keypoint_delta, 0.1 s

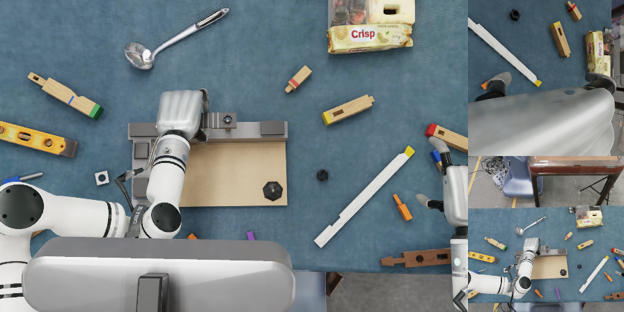R 375 949 118, -34 81 48, 7 -49 87, 106, tips 1 72 142, -5 164 144, -17 78 93, -35 75 87, -51 83 81. L -56 988 227, 50 87 3, -5 -1 100, 31, tips -1 89 121, 19 118 150, 18 80 75, 34 84 73, 51 87 68. Camera 1136, 0 99 15, 100 0 0

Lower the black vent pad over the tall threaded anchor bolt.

L499508499501501468498500530t500500500i500501500
